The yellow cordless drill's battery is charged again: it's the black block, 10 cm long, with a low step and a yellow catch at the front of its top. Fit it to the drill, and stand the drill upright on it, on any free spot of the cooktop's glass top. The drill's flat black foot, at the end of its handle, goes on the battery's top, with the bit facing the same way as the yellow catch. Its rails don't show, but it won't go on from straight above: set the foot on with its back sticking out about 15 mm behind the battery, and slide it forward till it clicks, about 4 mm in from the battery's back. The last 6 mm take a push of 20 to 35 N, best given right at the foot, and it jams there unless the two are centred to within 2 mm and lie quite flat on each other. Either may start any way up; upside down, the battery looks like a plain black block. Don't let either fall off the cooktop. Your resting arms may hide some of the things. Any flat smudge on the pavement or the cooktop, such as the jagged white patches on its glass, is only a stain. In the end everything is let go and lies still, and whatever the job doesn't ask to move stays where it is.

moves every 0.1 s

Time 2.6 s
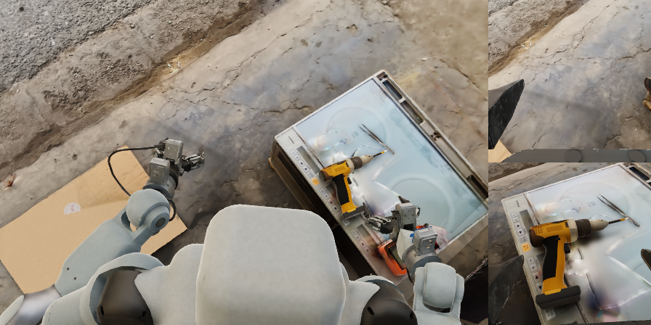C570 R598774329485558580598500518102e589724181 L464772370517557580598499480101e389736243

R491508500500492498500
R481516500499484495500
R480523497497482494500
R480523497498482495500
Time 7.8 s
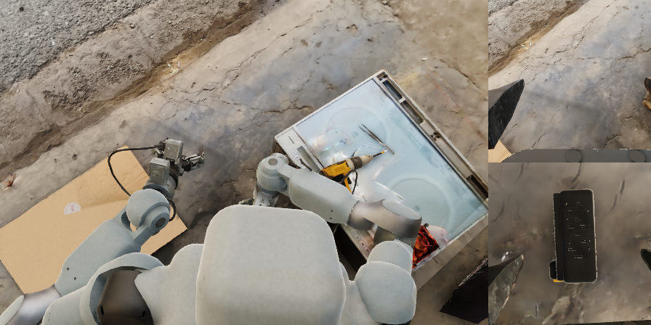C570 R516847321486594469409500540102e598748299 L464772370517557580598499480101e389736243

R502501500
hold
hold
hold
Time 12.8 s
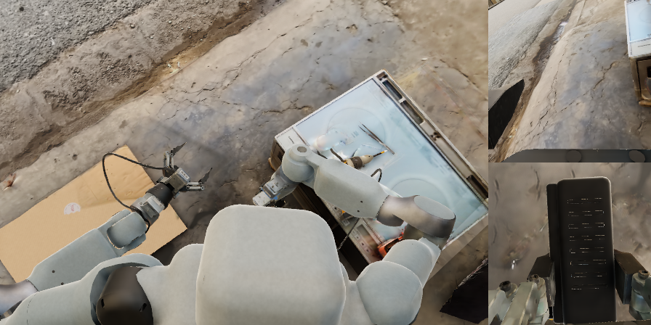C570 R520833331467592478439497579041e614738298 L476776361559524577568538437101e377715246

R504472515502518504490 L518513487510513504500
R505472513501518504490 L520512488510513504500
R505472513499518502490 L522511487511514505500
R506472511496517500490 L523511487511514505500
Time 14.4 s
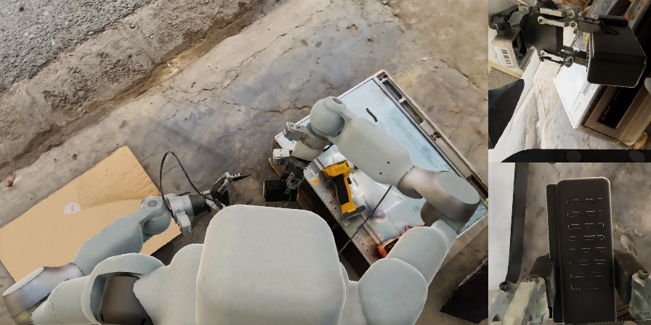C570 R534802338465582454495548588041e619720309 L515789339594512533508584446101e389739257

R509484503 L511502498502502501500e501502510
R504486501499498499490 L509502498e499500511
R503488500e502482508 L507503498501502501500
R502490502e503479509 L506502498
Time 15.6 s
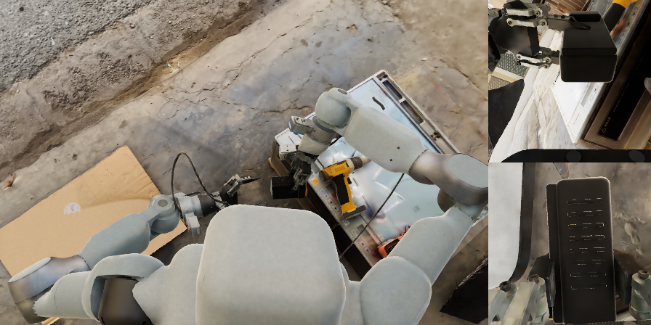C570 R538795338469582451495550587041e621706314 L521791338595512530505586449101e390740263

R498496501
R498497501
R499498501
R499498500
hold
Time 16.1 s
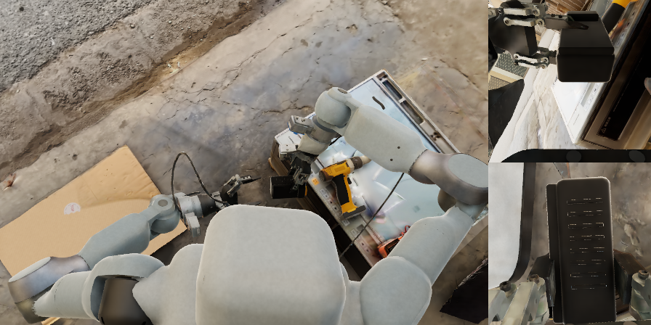C570 R538795338468582452494549587041e621706314 L521791338595513530505586449101e390740263

hold
hold
hold
L509502503500500500472
L516503504501501500472
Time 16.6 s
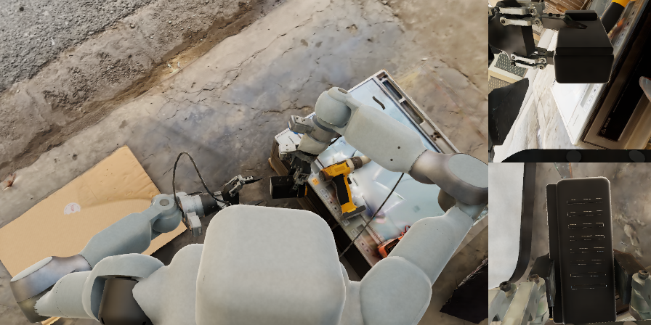C570 R538794338468582452494549587041e621706314 L523791338595513530504586450086e391741263

L518502505502501499479
L514503505501500500495
L511503504e505505510
L508502502500501499500e502502510
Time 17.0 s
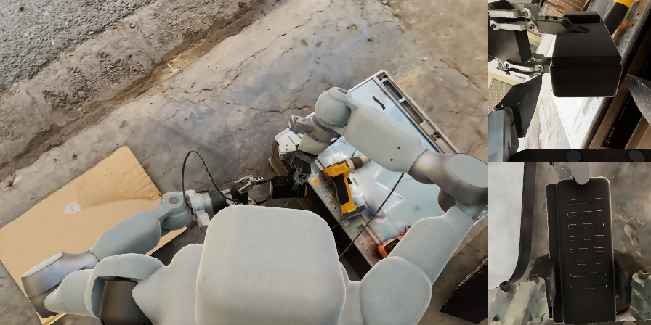C570 R538794338468582452494549587041e621706314 L528792340595512530504587451074e395745265

L507502502
L507502502501500500500
L507501502
L507501502
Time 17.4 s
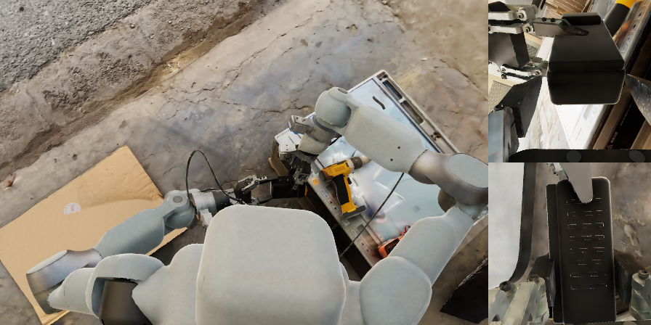C570 R538794338468582452494549587041e621706314 L531792340595512529504588452074e396746267

L506501502
L503501501e500500506
Le499498506
hold
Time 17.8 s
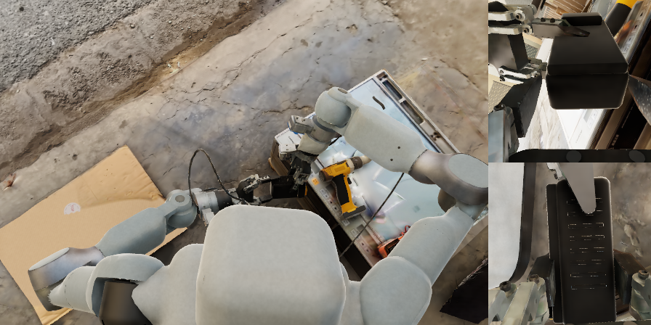C570 R538794338468582452494549587041e621706314 L533792341595512529504588452074e397747269

hold
hold
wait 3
L500500500500500500460
L500500500500500500460
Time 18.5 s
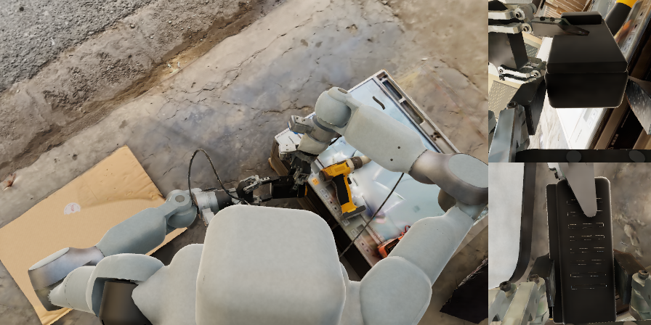C570 R538794338468582452494549587041e621706314 L532793341595512529504588452062e397747269

L500500500500500500460
L500500500500500500460
L500500500500500500460
L500500500500500500460
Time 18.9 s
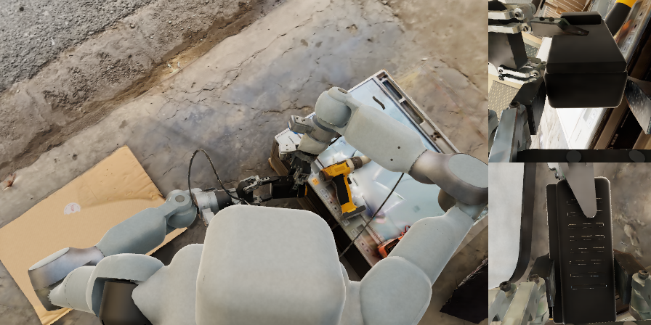C570 R538794338468582452494549587041e621706314 L532793341595512529504588452062e397747269

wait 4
R500500500500500500540
R500500500500500500540
R500501500500500500535
R501503500500500499517 L502496500
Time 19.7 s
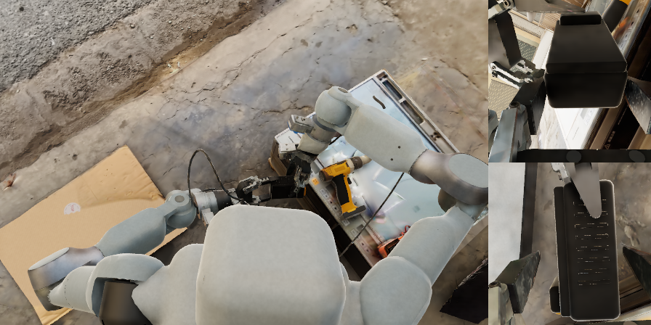C570 R538794339468581452494549587077e621706314 L532794341595513529503587452062e396747269

R501503500 L502496500
R501502500 L502496500
L502496500
L501497500
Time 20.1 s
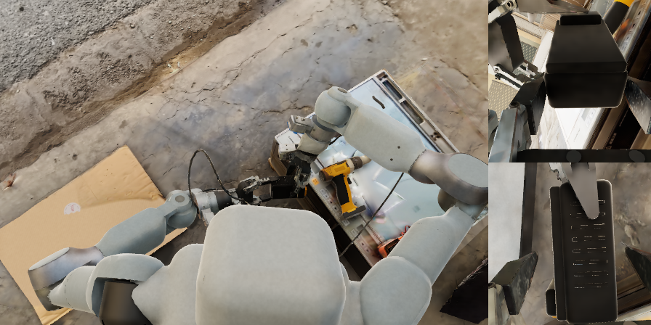C570 R538794338468582451494549587080e621705314 L532793341595512529504587452062e397747269

R505489508
R509476515
R509477517
R495478513503498503500e499476507
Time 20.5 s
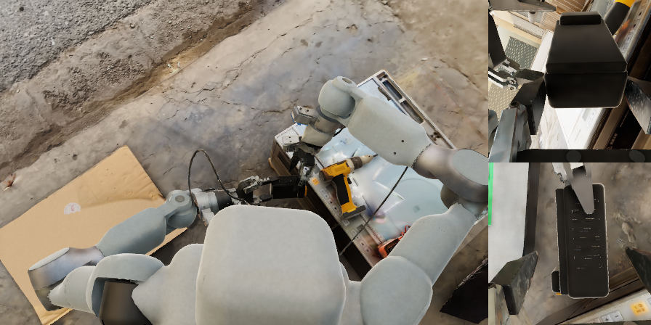C570 R539787342468581451493549587080e621701315 L532793341595512529504588452062e397747269

R483476509505496505500e497475509
R489483507505496503500
R496492500509496499500
R501497497515496496500e512477492 Le498497506
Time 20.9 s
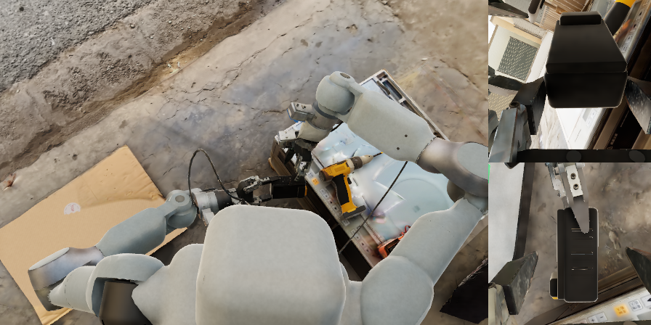C570 R536782345468585457489542590080e622695316 L532793341595512529504588452062e397747269

R503494494517499496500e519474484 L500502503494500500490e497496509
R507496492517503495500 L500505506487499501490
R510498490515507495500 L500507512485498501490
R510498488514509495500 L501508517485497501490
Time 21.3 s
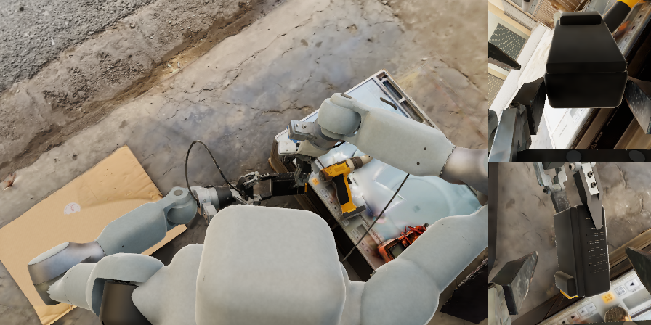C570 R537781344471594480496519598080e629683310 L533794343595516528505579439062e396746272

R521501492514510491500 L502509523486495502490
R523502490512510490500 L503510525487493502490
R524503488507512491500e484446497 L506509527487492502490
R526504487503515493500e487460495 L508510528487492502490
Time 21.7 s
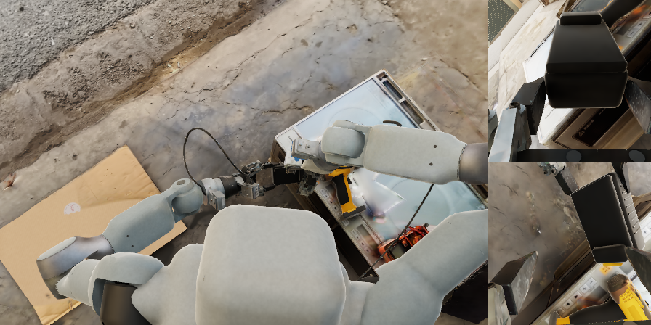C570 R545783342482598502519501598080e625655307 L535798354591526533510562423062e401749276

R528505489501517494500 L510508530487493500490
R527505489499517496500 L512508531487493500490
R526506489497518497500e501489491 L514507533487493499490
R526507490497518497500e500489493 L517505533487494498490
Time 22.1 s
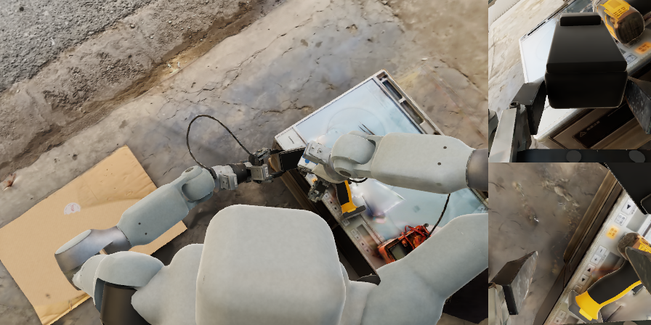C570 R556785338488599504544501590080e625649304 L541801366588532536520546413062e409754281

R516504495499510498500 L510504522492497499490
R516504494498510499500 L511503521493497498490
R520505493497515498500e498490495 L517506525489496497490
R516504494498511498500e489484501 L515502519492497498490
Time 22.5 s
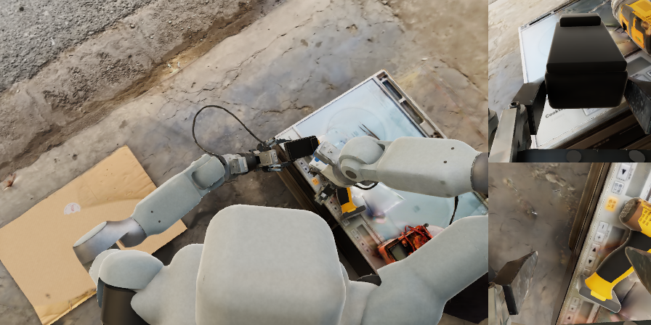C570 R562787336491600502559503581080e625648302 L546802374587533536525534409061e417758286

R519504497499510498500 L514501520493497497490
R524506494497515498500 L519504523489496495490
R517505495498511499500e493489500 L516501518493497496490
R518505499499512499500e489485502 L515500518493497496490
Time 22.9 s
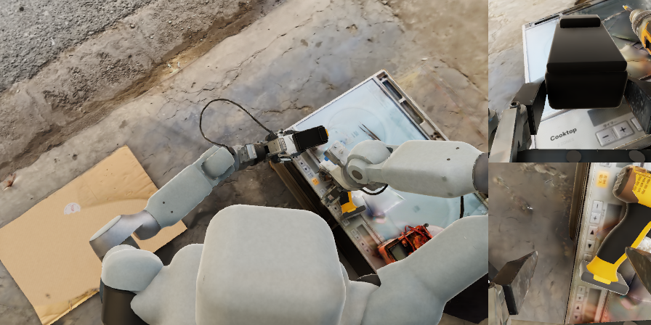C570 R569790333493600501572505569080e623644302 L553802382587532537532521407061e427760291

R526506497498516498500 L519502520489496494490
R521505499498511498500 L517499514493498496490
R517504500499511499500e491490503 L513500513493499496490
R517505500500513500500e487487505 L513502513491498495490
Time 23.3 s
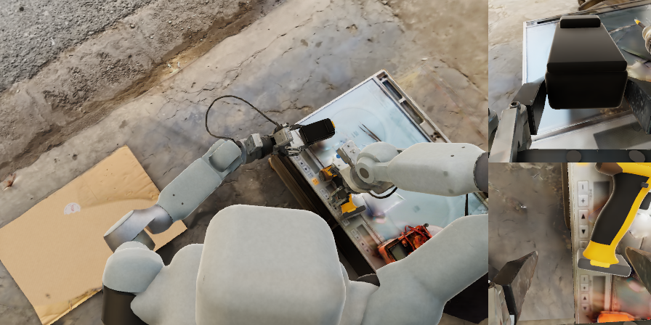C570 R575792332494600499582506556080e621641302 L559802387588530536535508407061e434762294

R521506499499512499500 L516499512492498495490
R517506499499509499500 L513501508493500497490e510495515
R513506501500507499500e493495504 L509502507494500498490e505494516
R511506500501506500500e489494507 L507503505496501500490
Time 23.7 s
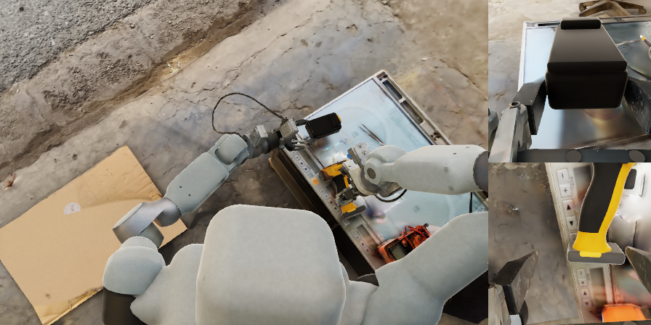C570 R582794331494600499590505544080e619639303 L565802392589528535538496407061e439761299

R511504500500504499500 L506503502497501499490
R509503500500504499500 L506502501497501499490
R507503502500504500500 L505501501497501499490
R507503501500504500500 L505500503497501499490
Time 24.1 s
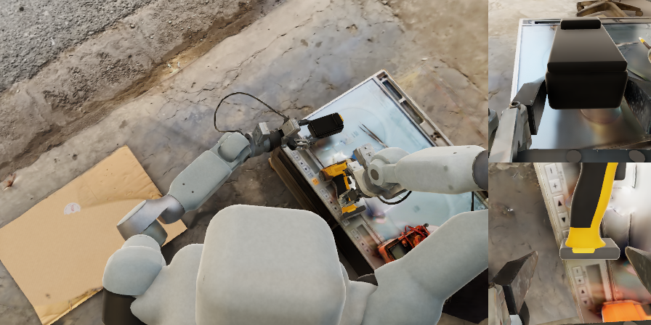C570 R585796330495600499592505539080e618639303 L567802392590528533537491407061e442760301

R507504500500504500500e497499502 L505500503e500494511
R505503500e496499503 L504500503498500499490e498494511
R504502501
R502501502 L500502499
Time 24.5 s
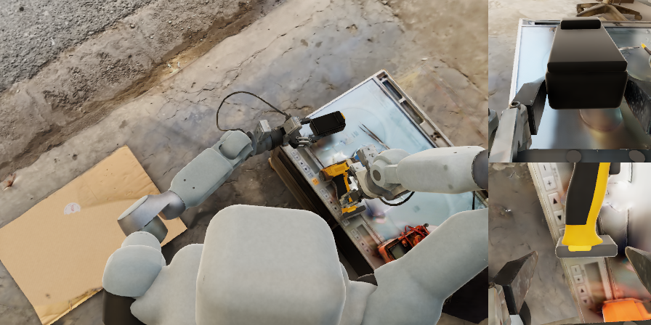C570 R586796330495600499593505537080e618639304 L568802393590527533537488408061e442759303

R501501502
R501500502
R501500502
hold
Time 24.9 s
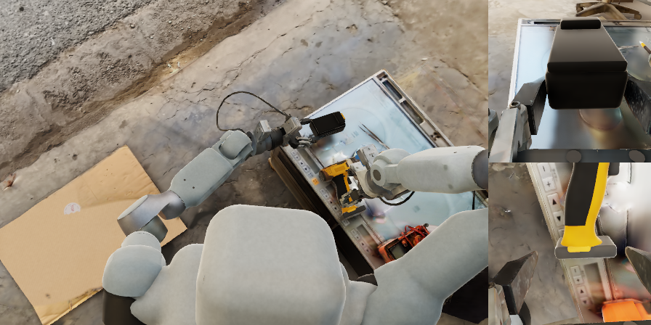C570 R586797330495600499593505537080e617639305 L568802393590528533537489408061e442759303

hold
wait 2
R498514504 L501507500
R497529508 L501515499
R496534509499499499500 L502519498
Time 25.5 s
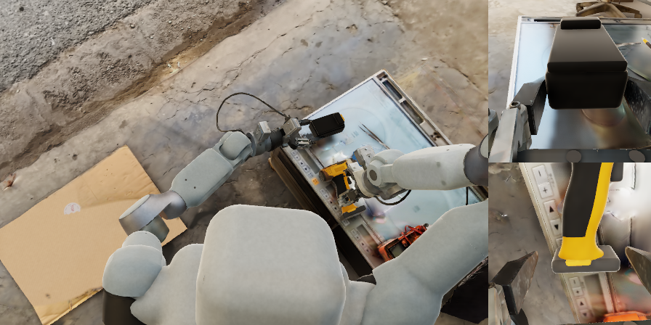C570 R586804332495600499593505537080e617644309 L568805393590527533537489408061e443759304

R497523506 L502514498
R499519500 L502511498e501497506
R501518496500501499500 L502509499e500496507
R501518493 L501510499
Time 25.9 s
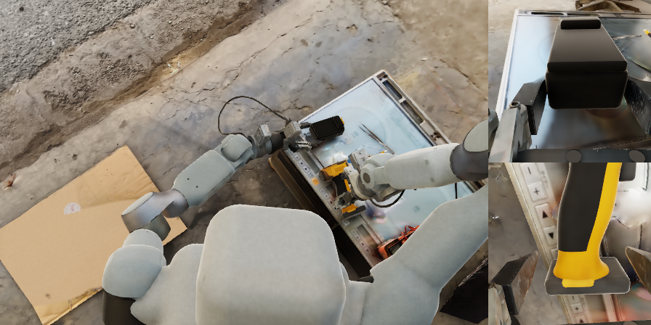C570 R586811332496600498593504536080e616651314 L569809393591527532537489408061e444758305

R500514495500500499500 L500508500
R500512496 L502505499
R499508498501500499500 L502503499
R500507498 L502504499
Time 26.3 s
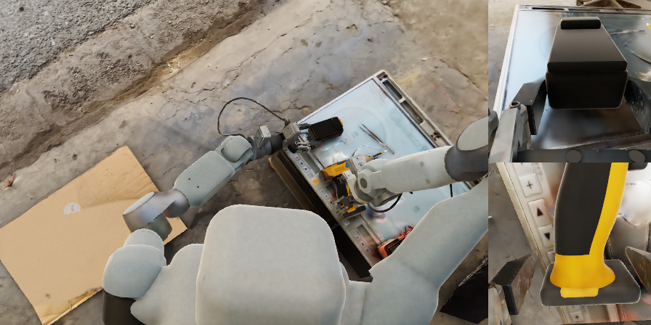C570 R586816331498600499593502536080e615655317 L569812393590528533537489408061e445758306

R499506497 L502505499e500496506
R499506497 L502506499e499496507
R499505499 L500507499
R499503500 L499508499
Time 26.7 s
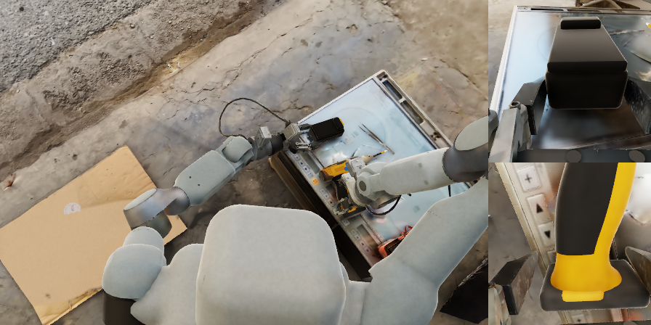C570 R586818330498600499593502536080e615657317 L569812393591527533536489408061e445757307

R499501501 L499510499
L499509499
L499508498
L499508498
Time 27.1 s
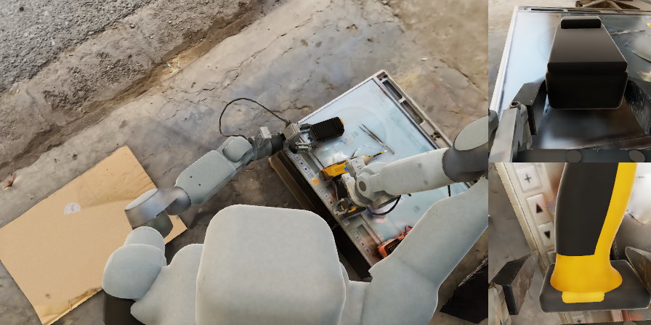C570 R586818330498600499593502536080e615657317 L570813393591526533536489408061e446757308

L499508498
L498508497
L498507497
L498507497
L498506498
L498506498
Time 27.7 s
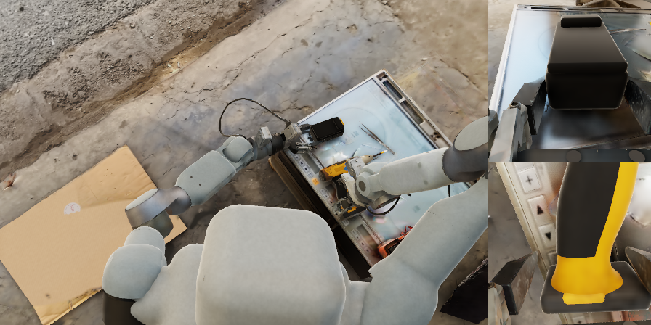C570 R586818330498600499593502536080e615657317 L570813393591527533537489408061e446757308

L499505498
L499504498
L499503499
L499503499
L499503499
L499503499
L499502499
L499502499
L499503499
L499502499
L499502499
L499503499
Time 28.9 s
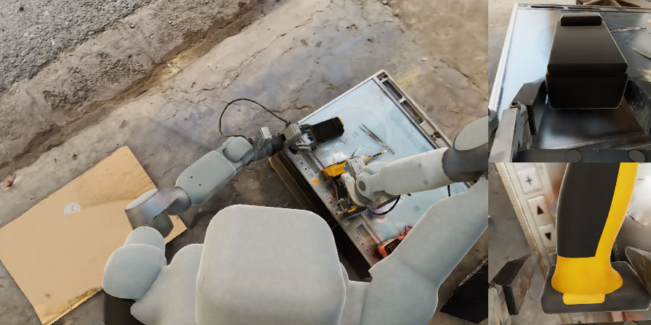C570 R586818330498600499593502536080e615657317 L570814393591527533537489408061e446757308

R500500500500500500460 L499502499
R500500500500500500460 L499502499
R500500500500500500460 L499502499
R500500500500500500460 L499502499
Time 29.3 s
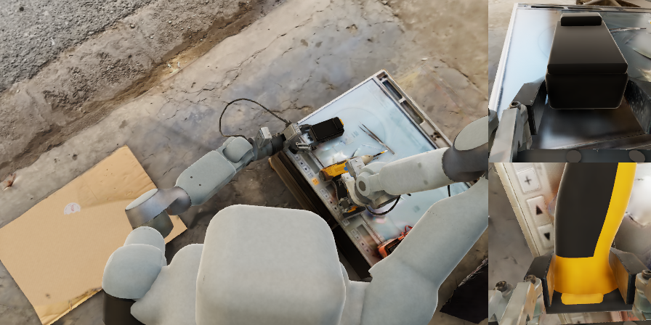C570 R586818330498600499593502536045e615657317 L570814393591527533537489408061e446757308

R500500500500500500460 L499503499
R500500500500500500460 L499503499
R500500500500500500460 L499502499
R500495500 L499502499
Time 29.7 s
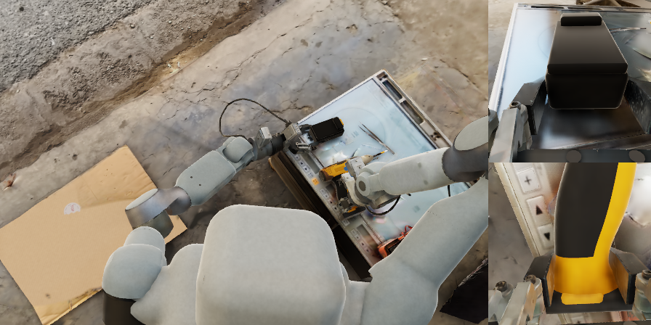C570 R586818330498600499593502536045e615657317 L570814393591527533537489408061e446757308

R500490500 L499502499
R499481500 L499502499
R497475498 L499502499
R497468497 L499502499
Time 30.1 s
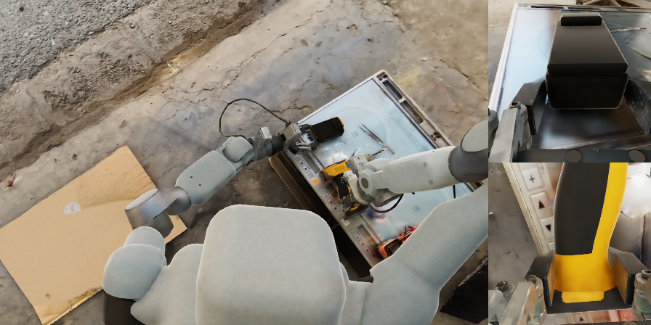C570 R587811330499600498593502536044e616651314 L570814393591527533537489408061e446757308

R498462501 L499502499
R498475503e506481482 L499502499
R497490502e505494491 L499502499
R497498499 L499503499
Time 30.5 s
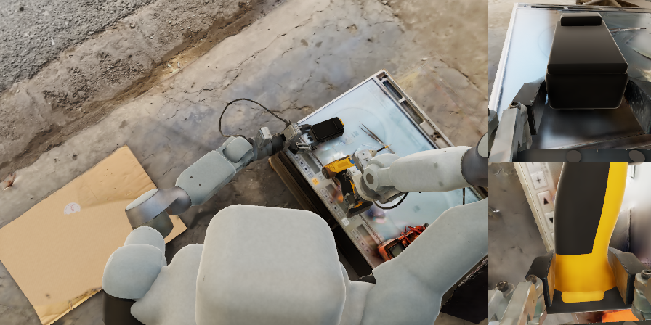C570 R587804330499600498593502536044e617645309 L570814393591527533537489408061e446757308

R496498501 L499503499
R497497501 L499502499
R497498501 L499502499
R498498501 L499502499
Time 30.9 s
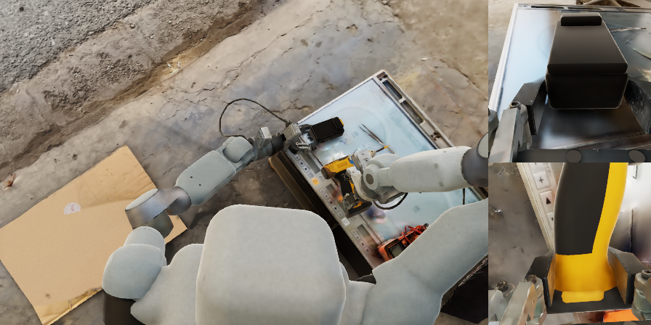C570 R587804330498600499593502536044e617645309 L570814393591527533537489408061e446757308

R499499501 L499502499
L499502499
L499502499
L499503499
L499502499
L499502499
R496492512506500503490 L499502499
R493485524512500505490 L499502499
R494486528516501506490 L499502499
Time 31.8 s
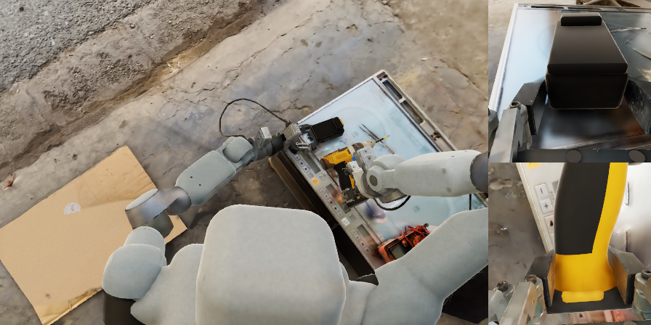C570 R584800337493599511593502537044e621644304 L570814393591527533537489408061e446757308

R496491523516500506490 L499503499
R496494521515500507490e528514472 L499502499
R494495524516500507490e529519473 L499502499
R493494530517501508490 L499502499
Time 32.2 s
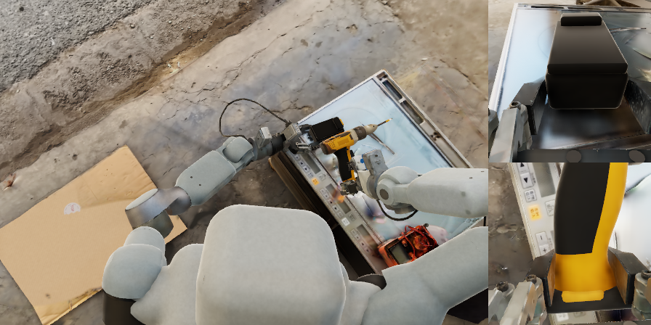C570 R582796348484592535593502538044e631649294 L570814393591527533537489408061e446757308

R492495530516500508490 L499502499
R493496530516500507490 L499503499
R496497534517500507490e516528489 L499502499
R495496537517501507490e515531492 L499502499
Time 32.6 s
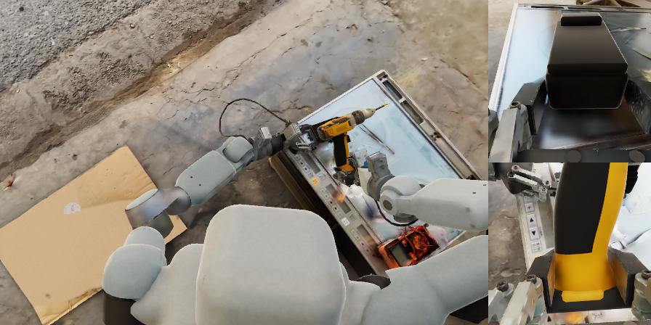C570 R578794360474579555592503540044e637658290 L570814393591527533537489408061e446757308

R494496537516502508490 L499503499
R492496538517501508490 L499502499
R491497537517501507490 L499502499
R497500522510501503490 L499502499
